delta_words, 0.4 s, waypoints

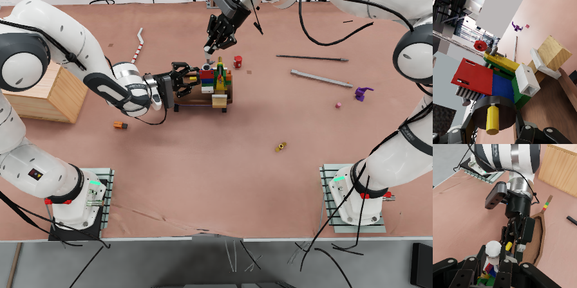R -24 705 635, -59 72 -36, -50 2 87, 22. L -79 867 641, 89 22 41, 2 86 -50, 56. Camera 1027, 0 93 37, 100 0 0

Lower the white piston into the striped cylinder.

R left 9 down 21 away 8 tipaway 1 ccw 1 close 21 L right 0 close 40
